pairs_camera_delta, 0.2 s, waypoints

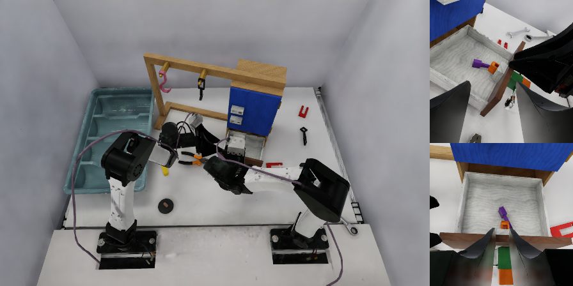R 92 42 952, 26 -62 74, 96 14 -23, 18. L 13 6 966, 99 -12 7, 13 56 -82, 59. Camera 942, 1 -53 -85

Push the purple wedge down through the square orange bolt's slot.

R: position x=+13 y=-17 z=-9 rotation rx=-3.2 ry=-1.4 rz=+3.1 grip=-7 | L: position x=+0 y=+0 z=+0 rotation rx=+0.1 ry=+0.0 rz=+0.0 grip=+1
